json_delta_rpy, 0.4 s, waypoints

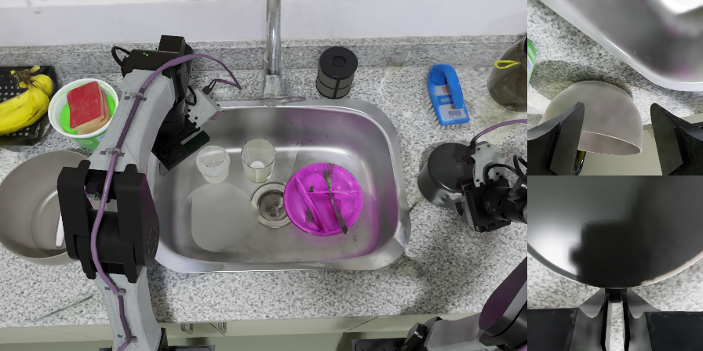R 263 -382 199, 43 13 -89, 29 -96 0, 8. L 378 236 273, 2 18 -98, -76 -64 -13, 69. Camera -4 37 1024, 41 -1 -91, -3 -100 0

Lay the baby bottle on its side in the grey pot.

{"right": {"position": {"x": 0.1, "y": 0.1, "z": 0.0}, "grip": 0.00}, "left": {"position": {"x": 29.1, "y": -34.7, "z": -46.3}, "rotation": {"roll": 4.1, "pitch": 4.7, "yaw": -30.2}, "grip": 0.80}}
